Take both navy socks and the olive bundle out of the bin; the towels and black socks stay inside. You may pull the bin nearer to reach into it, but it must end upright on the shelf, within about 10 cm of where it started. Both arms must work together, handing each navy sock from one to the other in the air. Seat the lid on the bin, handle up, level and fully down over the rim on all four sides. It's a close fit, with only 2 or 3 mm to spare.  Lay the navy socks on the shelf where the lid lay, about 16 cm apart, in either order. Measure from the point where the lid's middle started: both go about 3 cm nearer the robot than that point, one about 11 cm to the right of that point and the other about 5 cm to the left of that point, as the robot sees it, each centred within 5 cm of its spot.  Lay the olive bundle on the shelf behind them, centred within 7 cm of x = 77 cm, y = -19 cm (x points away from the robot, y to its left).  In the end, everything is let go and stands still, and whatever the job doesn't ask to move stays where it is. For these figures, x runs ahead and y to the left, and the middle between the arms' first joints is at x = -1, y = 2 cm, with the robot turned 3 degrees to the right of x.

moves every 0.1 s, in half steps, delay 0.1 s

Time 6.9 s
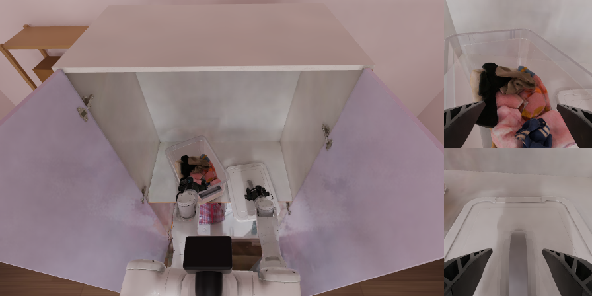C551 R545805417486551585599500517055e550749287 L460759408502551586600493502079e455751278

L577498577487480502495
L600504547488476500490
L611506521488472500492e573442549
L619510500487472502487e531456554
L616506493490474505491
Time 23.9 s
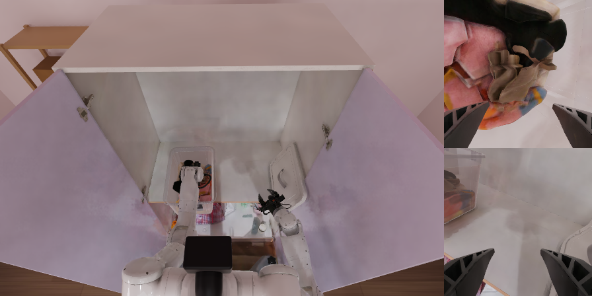C551 R556778394468538587588477542051e577741260 L460784428501583556502444583073e455737314

L490542505517502499500
L492542509514500499500
L495544511510500499500
L499534518508500498500e481498507
L499528521e481492516
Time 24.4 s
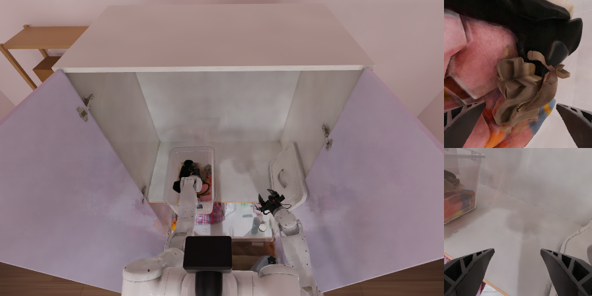C551 R556778394468538587588477542051e577741260 L458797429502577564502436577077e453741310

L502520524
L503518525
L503522523
L501524522
L500516512
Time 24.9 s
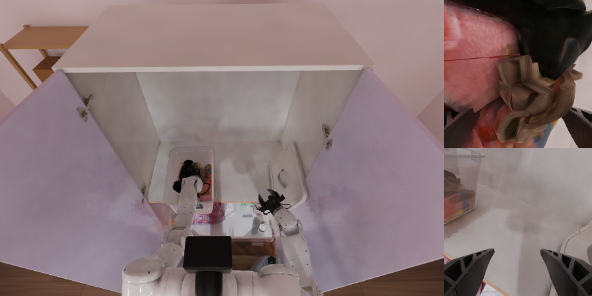C551 R556778394468538587588477542051e577741260 L458803434502575566503434575078e450737315

L499508502
hold
hold
hold
hold
